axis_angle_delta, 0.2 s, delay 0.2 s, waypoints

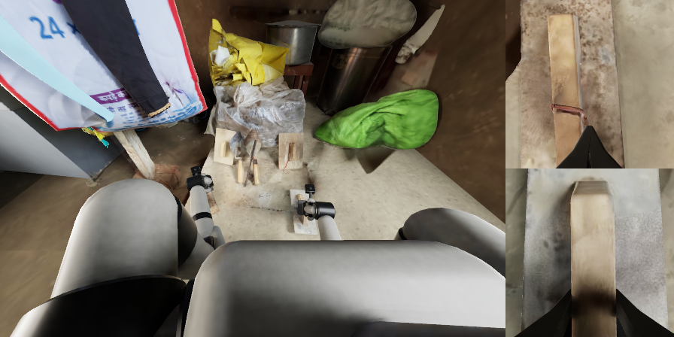R 455 -203 65, 54 -4 -84, -9 -100 -1, 24. L 546 326 97, 50 22 -84, 41 -91 1, 0. Base. Camera 62 60 752, 70 0 -72, 0 -100 0

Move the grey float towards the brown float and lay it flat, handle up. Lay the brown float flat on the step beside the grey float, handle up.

right position: 0.0 0.0 0.0; rotation: -0.44 -0.72 -0.53 0.3; gripper: 0.0
left position: 0.5 2.1 0.9; rotation: 0.54 0.09 0.83 1.4
base: 0.0 0.0 0.0
